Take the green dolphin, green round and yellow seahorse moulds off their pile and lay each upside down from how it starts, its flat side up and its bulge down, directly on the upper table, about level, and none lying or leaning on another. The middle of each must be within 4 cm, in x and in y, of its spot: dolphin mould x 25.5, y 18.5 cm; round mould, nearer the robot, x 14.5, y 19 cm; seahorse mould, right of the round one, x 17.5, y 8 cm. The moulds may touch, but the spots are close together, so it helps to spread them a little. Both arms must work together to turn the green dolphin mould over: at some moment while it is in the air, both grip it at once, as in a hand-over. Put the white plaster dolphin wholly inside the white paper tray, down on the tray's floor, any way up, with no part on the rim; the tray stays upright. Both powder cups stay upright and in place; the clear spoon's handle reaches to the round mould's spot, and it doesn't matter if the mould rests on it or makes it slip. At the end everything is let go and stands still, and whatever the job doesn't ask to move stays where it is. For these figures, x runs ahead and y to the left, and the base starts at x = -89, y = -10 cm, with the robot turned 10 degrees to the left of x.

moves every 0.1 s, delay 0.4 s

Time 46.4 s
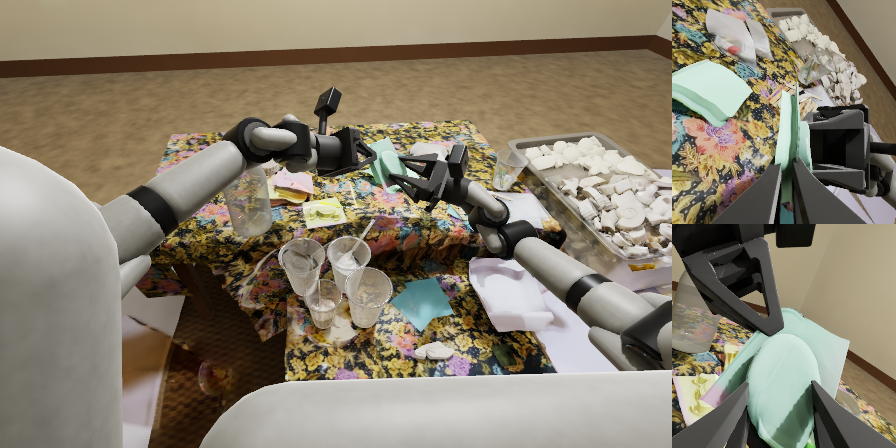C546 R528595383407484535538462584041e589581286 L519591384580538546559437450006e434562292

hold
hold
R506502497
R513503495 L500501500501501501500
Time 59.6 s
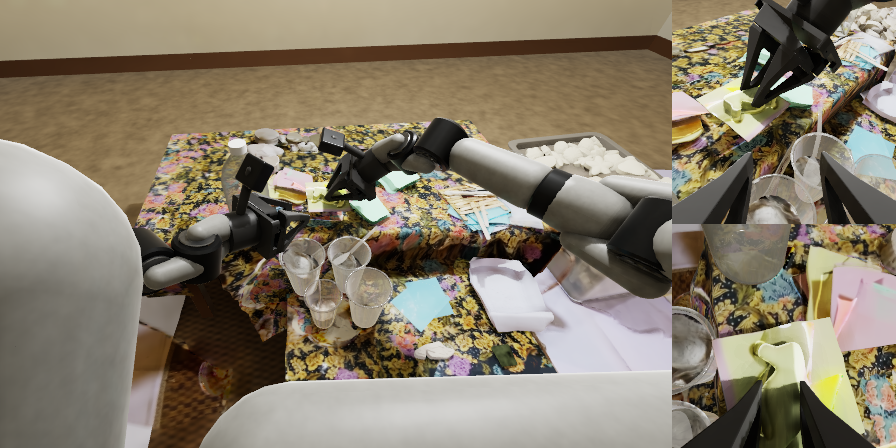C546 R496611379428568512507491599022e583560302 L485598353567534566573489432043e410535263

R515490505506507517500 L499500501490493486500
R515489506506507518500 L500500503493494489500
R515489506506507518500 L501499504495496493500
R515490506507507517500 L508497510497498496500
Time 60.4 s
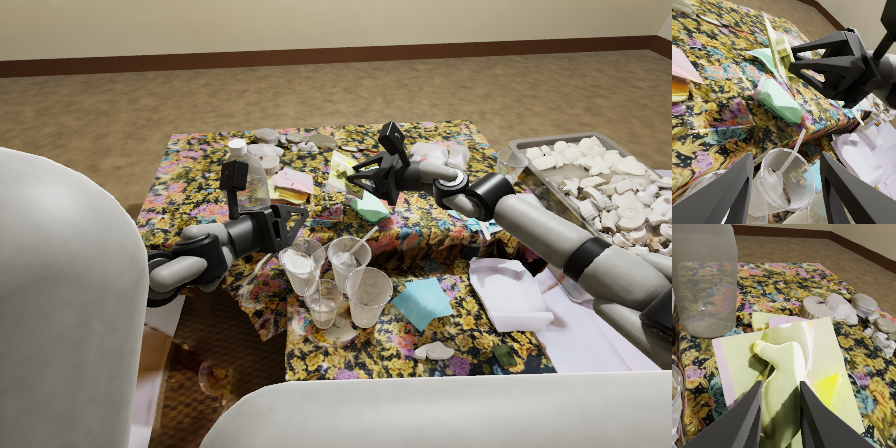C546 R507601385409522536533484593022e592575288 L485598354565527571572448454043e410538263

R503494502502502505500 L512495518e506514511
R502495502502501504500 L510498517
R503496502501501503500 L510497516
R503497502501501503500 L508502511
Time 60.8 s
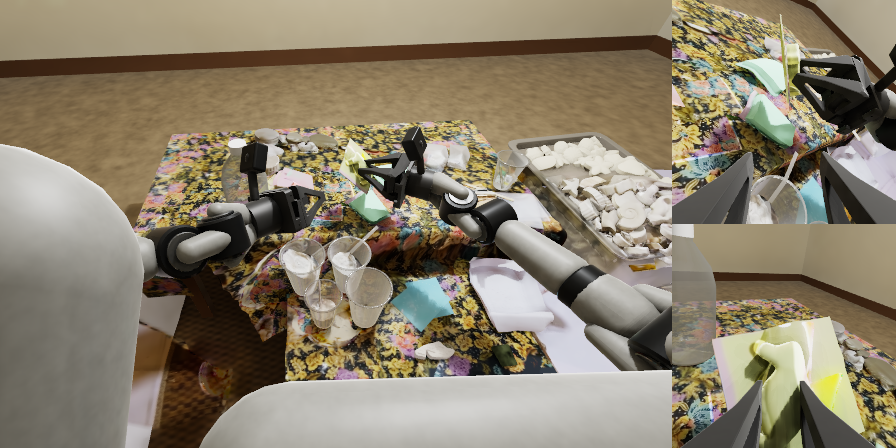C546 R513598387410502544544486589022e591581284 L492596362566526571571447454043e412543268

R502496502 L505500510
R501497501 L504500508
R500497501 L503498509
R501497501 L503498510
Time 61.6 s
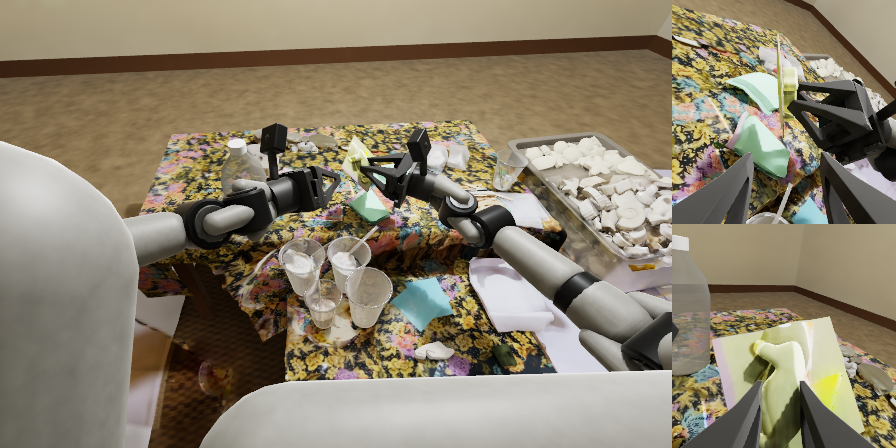C546 R513597387411497546546486588022e589583284 L498593371566526571571447454043e416548274

L499501504
L499501504
L499500502
hold
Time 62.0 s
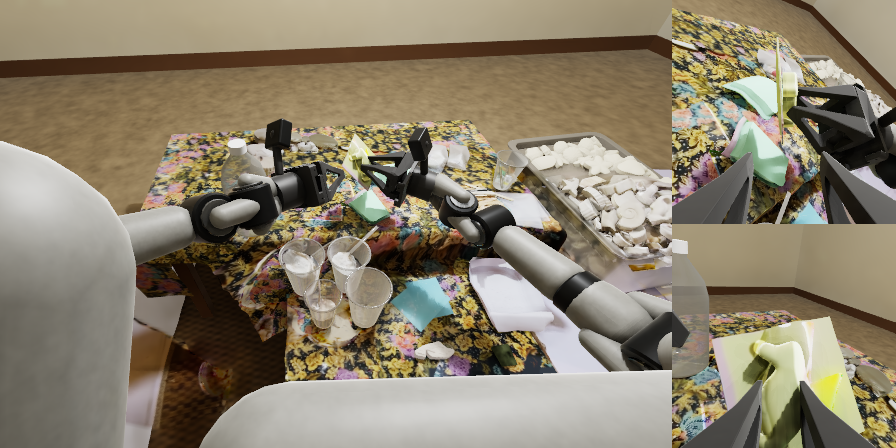C546 R514596387412496546547486587022e589583284 L499593372566526571571447454043e417549276

hold
hold
hold
L505503506
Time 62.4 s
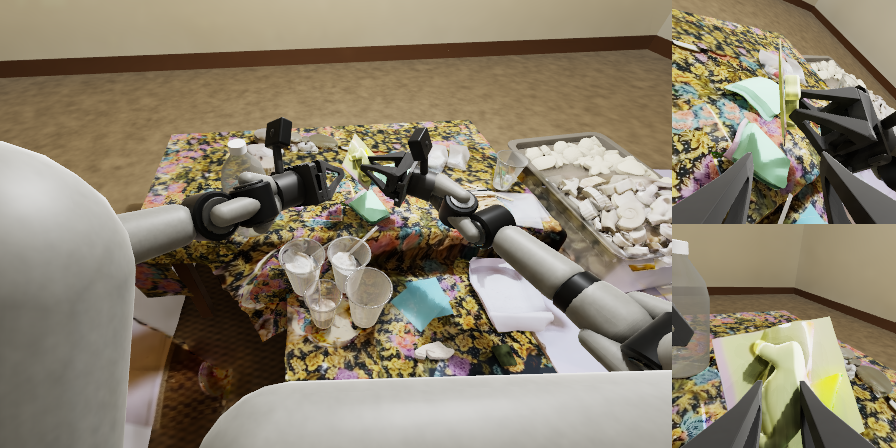C546 R514596387411496546546486588022e589583284 L499592373565526571571447454043e417550277

L510506512
L518506517
L523507519501501501500
L518504513
L512501506
L505500502500501500495
L500502502500500500495
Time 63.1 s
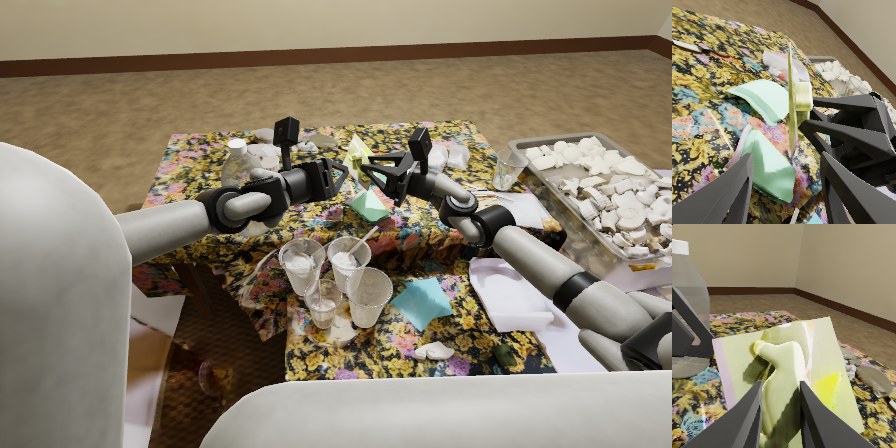C546 R514596387411496546546486588022e589583284 L502595379564527571572447455043e421553280

L502500500501500500491
L502500500501500500491
L501501499500500500491
L502501499500500500491
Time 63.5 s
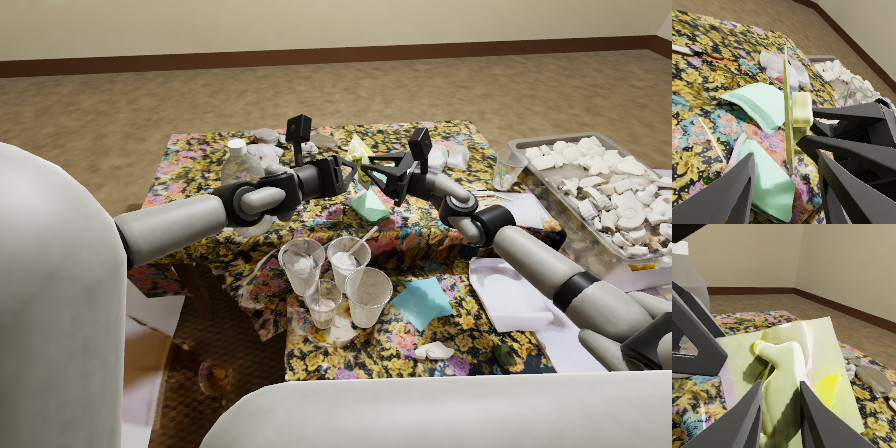C546 R514596387411496546546486588022e589583284 L506596382565528571572448455039e424555284

L502501499500500500491
L502500499500501499491
L501501499500501500491
L500501499500500500493
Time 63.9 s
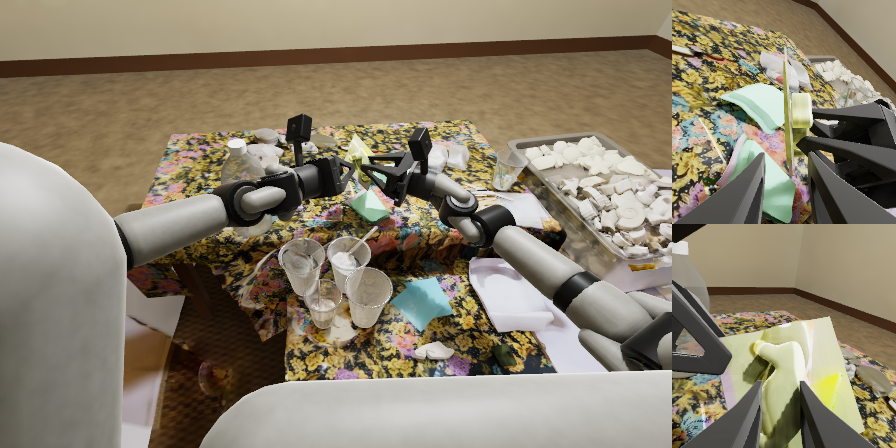C546 R514596387411496546546486588022e589583284 L506596382565528571572448455025e424555284

L500501500500500500495
L499501500500500500495
hold
hold
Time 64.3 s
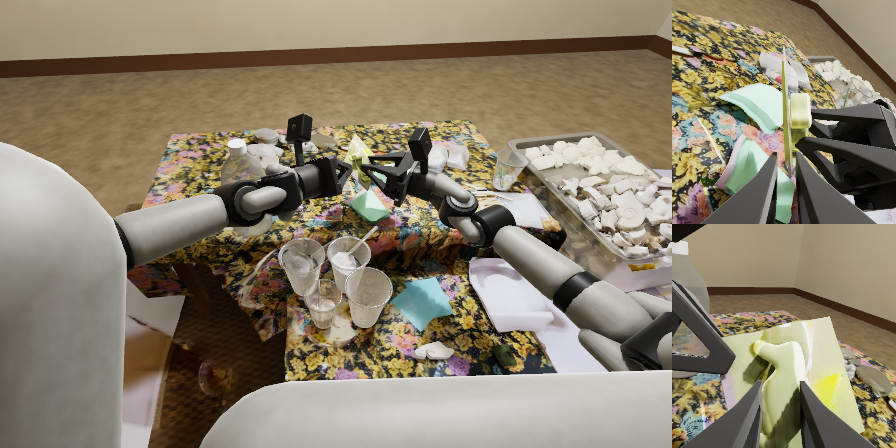C546 R514596387411496546546486588022e589583284 L506596382565527571572448455010e424556284

hold
hold
R500501500500500500523
R500501500500500500523
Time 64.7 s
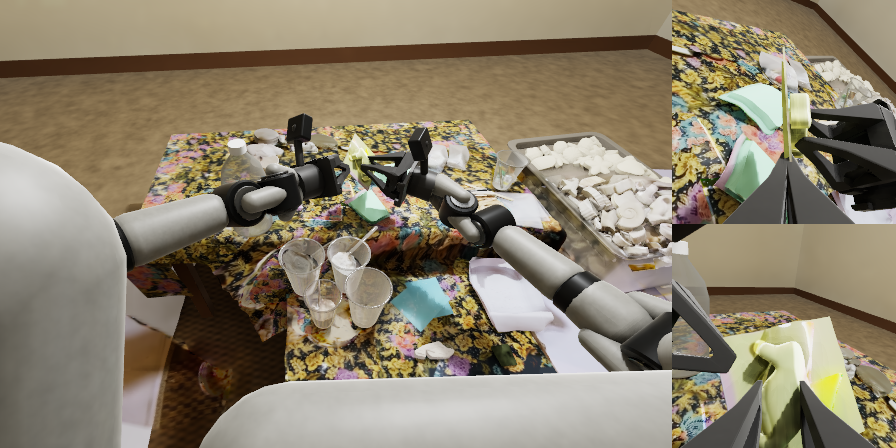C546 R514596387411496546546486588022e589583284 L506596382565527571572448454000e424556284

R500501500500500500514
hold
hold
hold
hold
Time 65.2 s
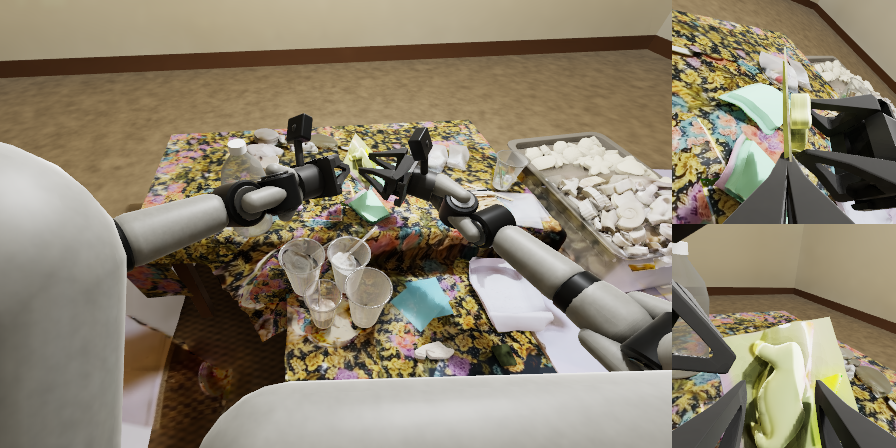C546 R514596387411496546546486587044e590583283 L506596382565527571572448454000e424556284

R506501496 L501501500
R512502493 L501501500501501501500
R523506486499500497500 L504502500504503505500
R530509481497500495500 L507502500507504508500
R523509486497500496500 L506500501505503505500
R522513486495500492500 L509502500506505507500
R522517479492499488500 L510502501510507513500
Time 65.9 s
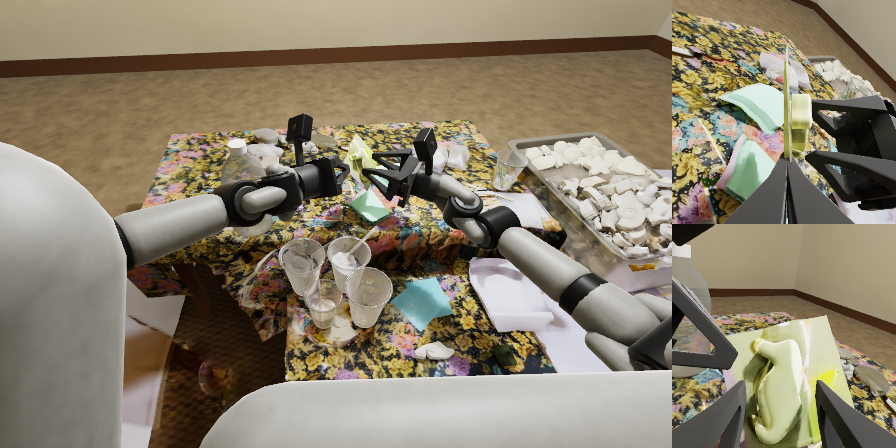C546 R517596386411495546546486588044e592582282 L506596382565527571573449453000e424555284

R526520476490499483500 L513503500511508515500
R526523476489500481500 L514501500511508514500
R523523475489499482500 L513502501511508514500
R525518478490499482500 L513502501512508514500
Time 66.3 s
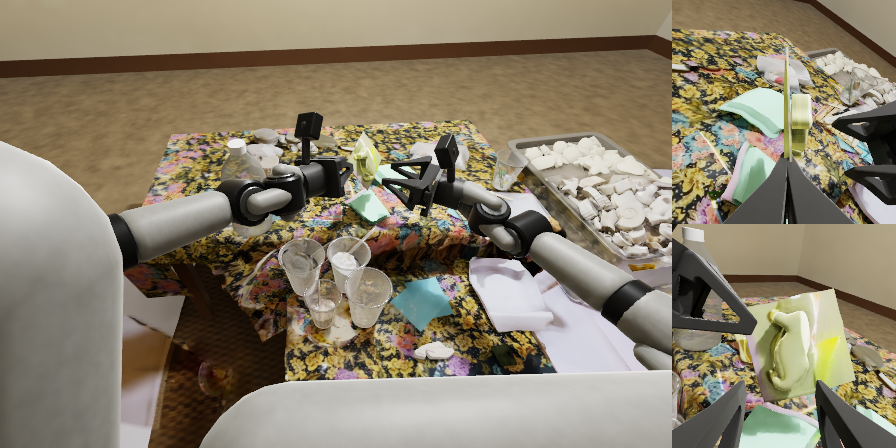C546 R526598380411504545545486588044e601577277 L508596382566528570575463445000e425555285

R525518478490499482500 L513502501512508514500
R525519477490499482500 L514502500511508514500
R525519477490499482500 L514502500511508514500
R525518477490499481500 L514502501512508514500
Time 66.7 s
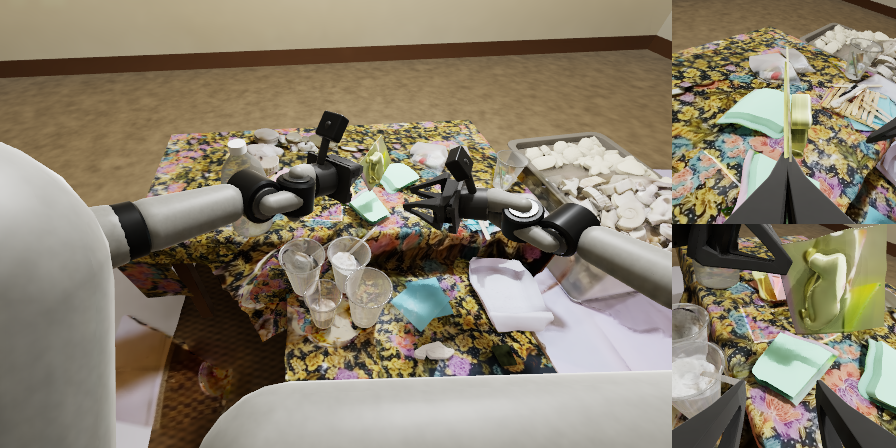C546 R536606370415532542540489591044e611564272 L513597383567532567573489433000e428552289

R525518476490499481500 L513502501512508515500
R525518476490498481500 L512502501511508515500
R525518476490498481500 L513501501511508514500
R525517476490498482500 L513501501512508514500e509500506
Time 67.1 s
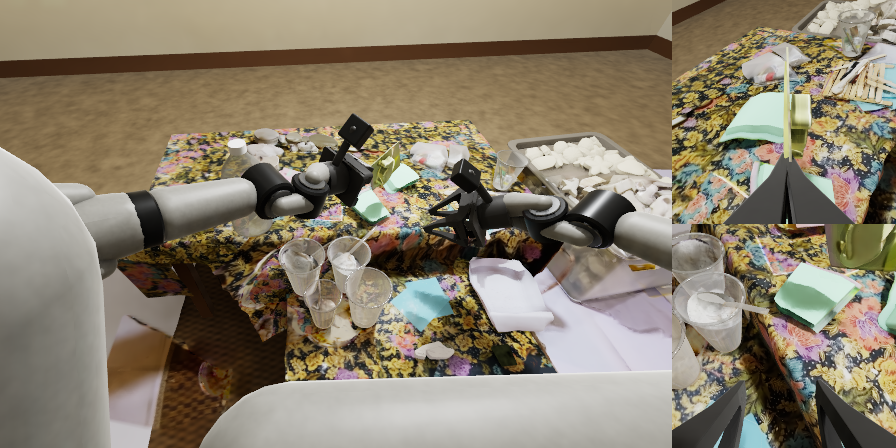C546 R545613362425557534537493593044e616551270 L518597383568535565565515425000e431550292

R520518474491497483508 L513503500511508515500e509501506
R517520472492495483508 L514504499511508514500
R505520469495492487505 L514501499510507512500
R497519469497491490500 L511502500509506511500
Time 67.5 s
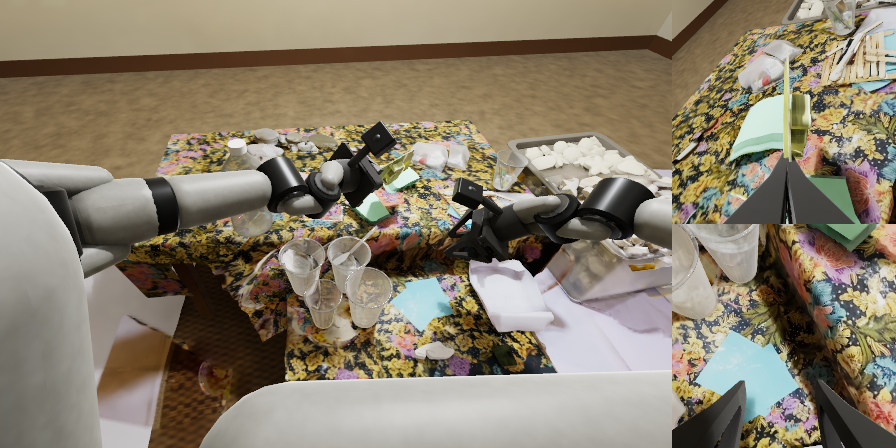C546 R555620353442578523534497594044e618543269 L523598383567539563550539423000e435548295

R495518471498491492500 L508501502508505510500
R493518472498491493500 L508502502507505509500
R492520469498490493500 L509503501507505510500
R489522466498489494500 L509505500508505510500
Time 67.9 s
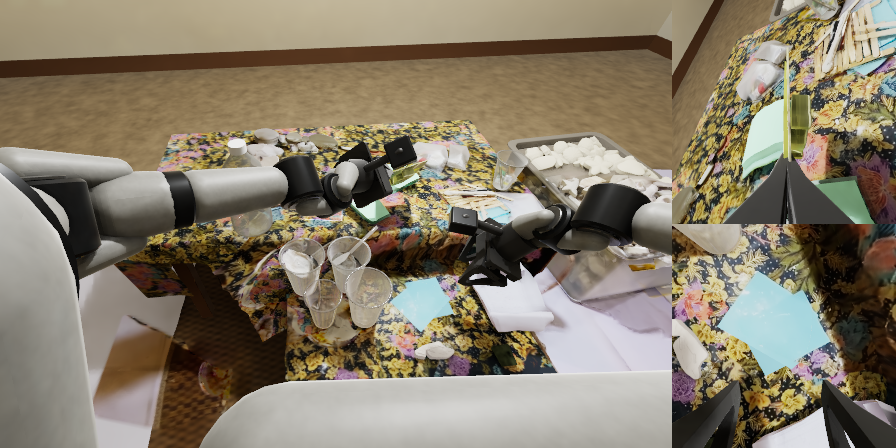C546 R559627342458590512525499597052e618541268 L528599382565543562533558426000e438547297

R493514479499493497500 L507503500505503506500e504505502
R493514480499494496500e497500503 L508506501506504508500e507506503
R490517474499491494500e496502504 L512510500509506511500
R491510484500493496500 L514508499506505508500
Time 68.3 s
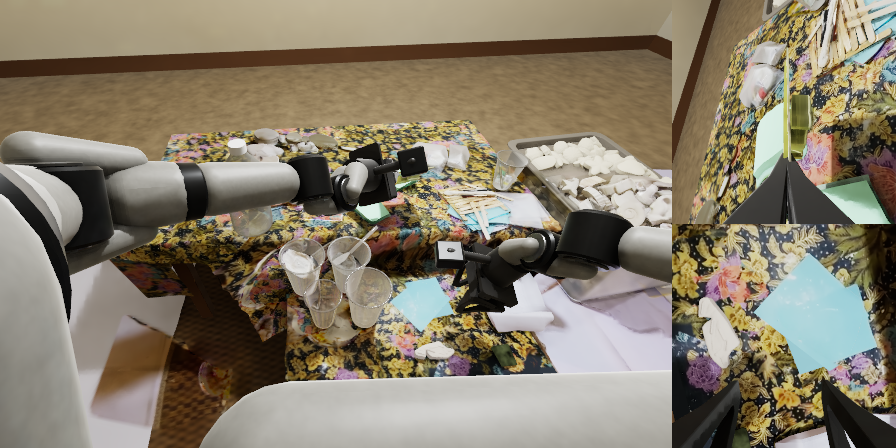C546 R556634331466594506511498599052e618542267 L531600383564545562519569430000e441545299

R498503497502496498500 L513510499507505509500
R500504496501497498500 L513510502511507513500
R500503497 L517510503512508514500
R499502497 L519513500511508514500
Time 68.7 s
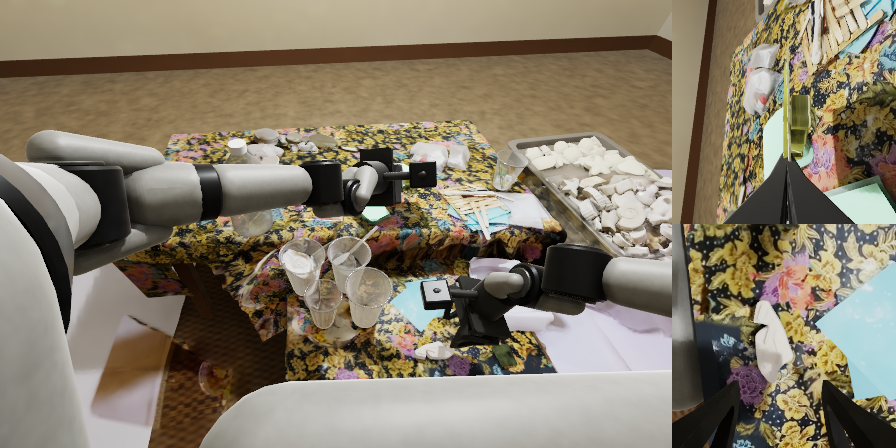C546 R552640319470595498500502600052e617543268 L534603383562547563505577436000e445545301

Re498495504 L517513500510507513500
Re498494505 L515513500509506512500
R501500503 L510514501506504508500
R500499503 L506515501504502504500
